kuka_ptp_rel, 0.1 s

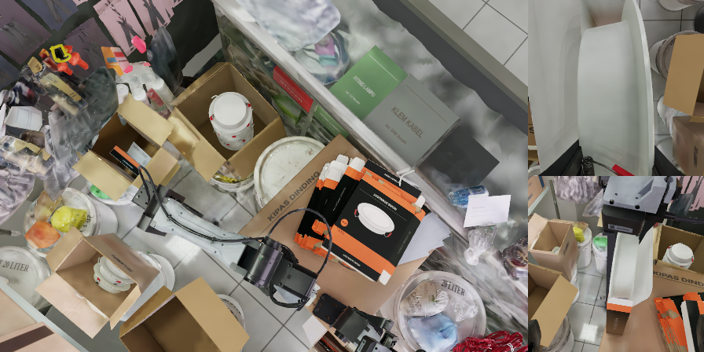R joints 81 17 73 -84 -7 -9, -9 -241 315, 2 89 -46, 100 2 7, 98. L joints -85 105 113 -88 4 15, 19 -55 231, -5 -20 -98, -98 18 2, 35. Camera 53 2 1219, 15 9 -98, 52 -85 0

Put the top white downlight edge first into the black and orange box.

R: GRIP(98.2)
L: PTP_REL {A1 -0.14, A2 0.80, A3 -0.12, A4 0.00, A5 -0.34, A6 -0.16}
L: GRIP(0.0)
